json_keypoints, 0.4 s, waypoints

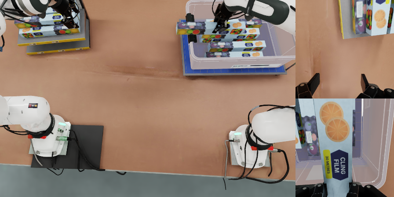R 484 -295 290, -5 19 -98, -100 -6 4, 37. L 491 380 296, 16 -27 -95, 99 9 14, 80. Camera -196 -1 1142, 33 1 -94, 5 -100 0
{"right": {"points": [489.6, -318.0, 408.0, 512.2, -292.9, 289.3, 455.1, -296.4, 291.5]}, "left": {"points": [472.0, 412.6, 410.3, 540.6, 384.8, 303.5, 441.9, 376.1, 289.2]}}

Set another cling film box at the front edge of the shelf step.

{"right": {"points": [459.4, -151.1, 406.8, 468.4, -120.9, 290.6, 448.4, -121.4, 290.7]}, "left": {"points": [458.2, 247.7, 444.2, 515.0, 219.8, 330.6, 415.4, 215.1, 325.9]}}
